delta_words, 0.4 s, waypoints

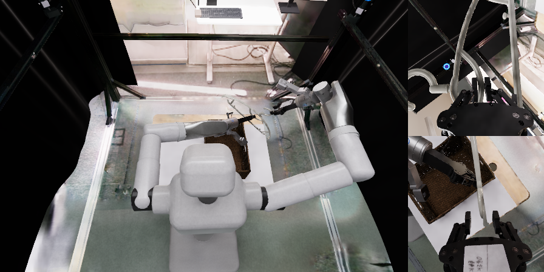R 380 865 642, -51 81 28, 52 4 85, 34. L 299 989 679, 82 32 48, -49 81 32, 11. Camera 1276, 2 87 49, 100 -2 0

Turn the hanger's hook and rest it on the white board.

R left 14 down 22 away 9 tipaway 3 ccw 7 tipright 3 close 3 L right 0 tipaway 0 close 11
